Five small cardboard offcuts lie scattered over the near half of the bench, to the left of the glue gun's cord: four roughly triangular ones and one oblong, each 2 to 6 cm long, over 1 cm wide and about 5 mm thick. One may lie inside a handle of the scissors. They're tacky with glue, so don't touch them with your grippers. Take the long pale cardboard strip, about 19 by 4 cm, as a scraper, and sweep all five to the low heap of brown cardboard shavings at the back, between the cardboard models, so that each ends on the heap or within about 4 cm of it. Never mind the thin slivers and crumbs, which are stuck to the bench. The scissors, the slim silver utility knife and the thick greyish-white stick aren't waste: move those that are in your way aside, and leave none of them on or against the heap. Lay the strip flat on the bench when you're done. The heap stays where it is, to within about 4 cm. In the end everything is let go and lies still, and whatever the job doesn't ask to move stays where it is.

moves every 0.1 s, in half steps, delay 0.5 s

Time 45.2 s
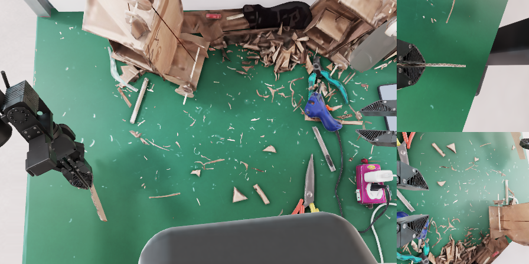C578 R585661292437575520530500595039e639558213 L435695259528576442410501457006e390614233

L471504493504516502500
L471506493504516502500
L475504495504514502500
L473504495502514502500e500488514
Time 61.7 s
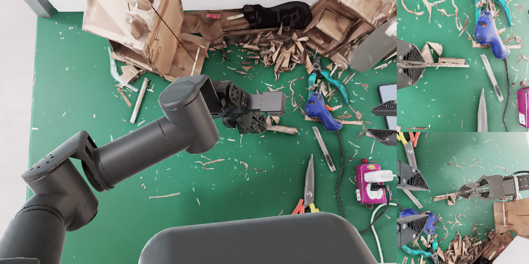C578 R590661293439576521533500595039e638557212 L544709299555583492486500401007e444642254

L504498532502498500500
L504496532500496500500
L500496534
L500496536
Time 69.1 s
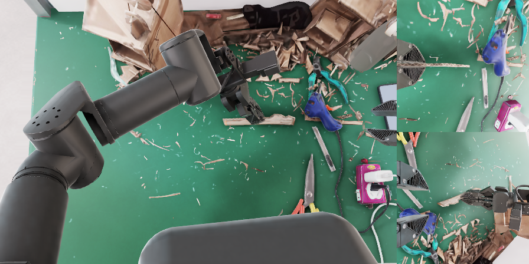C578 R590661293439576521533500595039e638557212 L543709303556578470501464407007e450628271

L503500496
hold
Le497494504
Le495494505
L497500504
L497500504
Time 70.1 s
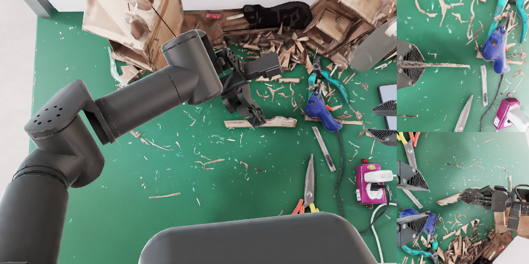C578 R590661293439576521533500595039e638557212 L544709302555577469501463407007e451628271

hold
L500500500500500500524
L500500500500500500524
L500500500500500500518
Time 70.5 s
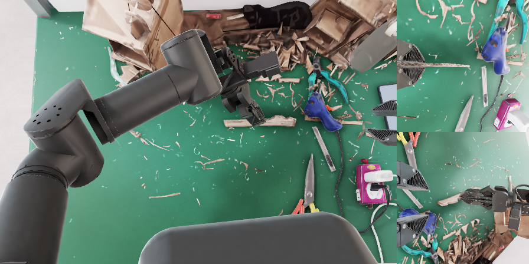C578 R590661293439576521533500595039e638557212 L543709302556577470501463407007e450628271

L500500500500500500507
hold
hold
hold
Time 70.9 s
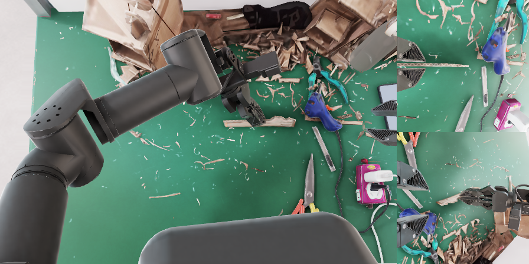C578 R590661293439576521533500595039e638557212 L543709302556577470501463407017e450627271

hold
L500496504500500500513
L499492510500500500513
L499490512500500498522
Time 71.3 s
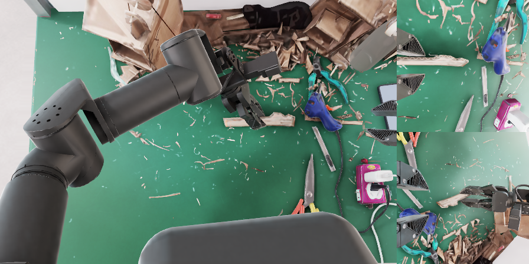C578 R590661293439576521533500595040e638557212 L543709302556577470501463407030e450627271

L503488512500500498516
L499480506502500500533
L496472502504500500526
L492468501504500500518
L492470501504500500507
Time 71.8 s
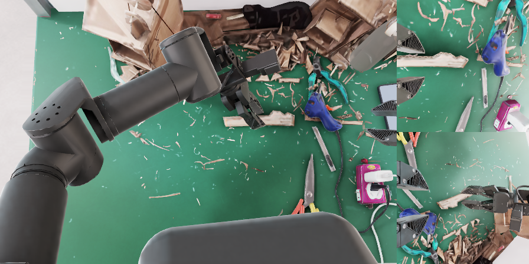C578 R590661293439576521533500595040e638557212 L543708303556578470501463407041e450627272

L492468501506500499500
L492468499
L492468499504500500500
L496480500
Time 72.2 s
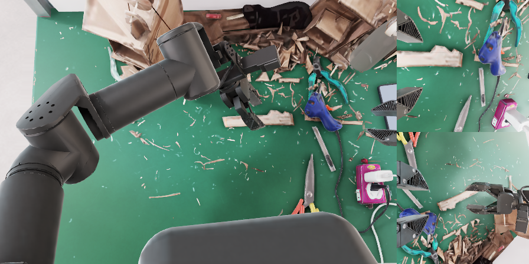C578 R590661293439576521533500595040e638557212 L542704304556578471501464407073e448626272

L494482497504500500510
L491478491506500499510
L489472489508500499508
L490474485508500499500
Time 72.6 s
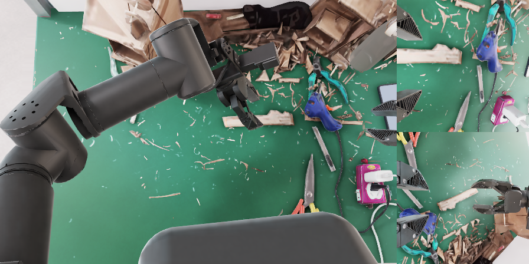C578 R590661293439576521533500595040e638557212 L540699304556579473502467406077e444625273

L490474485506502499500
L490474485506502499500e476492499
L488474487508500499500
L491482493
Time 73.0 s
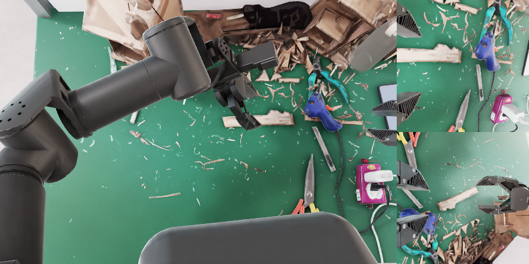C578 R590661293439576521533500595040e638557212 L538695304556580477502471404084e439624272

L493482491504500500507
L490480487506500501507
L488476485506500501506
L490476483506500499500
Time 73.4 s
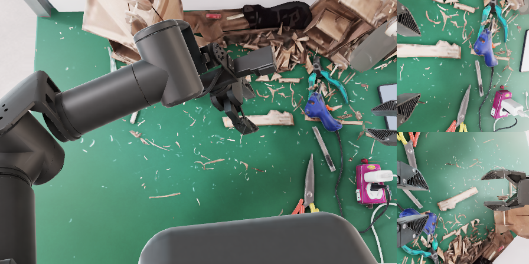C578 R590661293439576521533500595040e638557212 L536690301556581481501476403086e434623271

L488476485508500499500
L488476483508500499500
L490476483508500499500
L495484489
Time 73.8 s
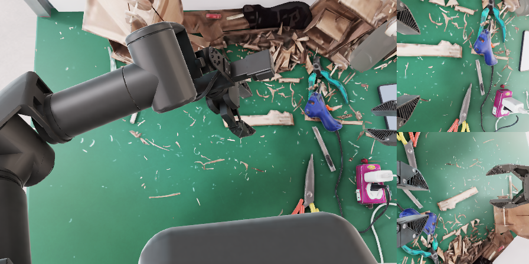C578 R590661293439576521533500595040e638557212 L534686300555582485502480402092e431623270

L493484489504502500507
L488480487506500499507
L488476485506500499506
L488476483506500499500e484490498
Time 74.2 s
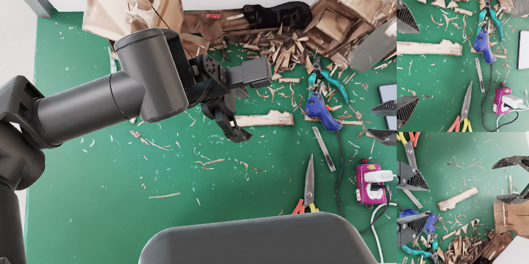C578 R590661293439576521533500595040e638557212 L531681297556582489502486401093e427622269

L488476485508500501500e482488500
L487474490510500501500
L488474487508502499500
L491484491
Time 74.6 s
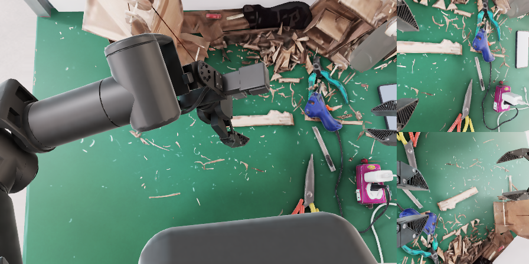C578 R590661293439576521533500595040e638557212 L529677295556583493501490401099e424622268

L498494496
hold
hold
hold
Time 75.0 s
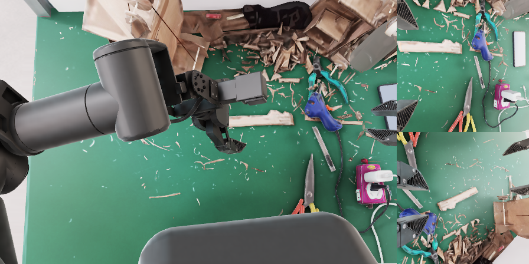C578 R590661293439576521533500595040e638557212 L527673292556583497501496400100e421621267

hold
hold
hold
hold
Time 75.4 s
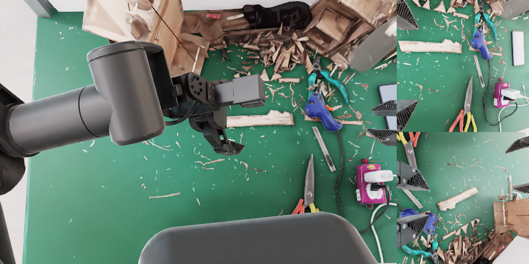C578 R590661293439576521533500595040e638557212 L526672291556583498501497400100e420620266

hold
hold
hold
hold
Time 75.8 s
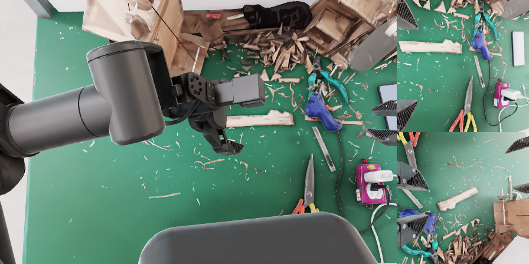C578 R590661293439576521533500595040e638557212 L526671292556583498501496400100e420620266

hold
hold
hold
hold
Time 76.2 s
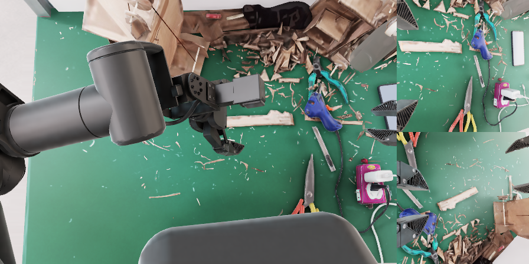C578 R590661293439576521533500595040e638557212 L526671291556583498501496400100e420621266

done
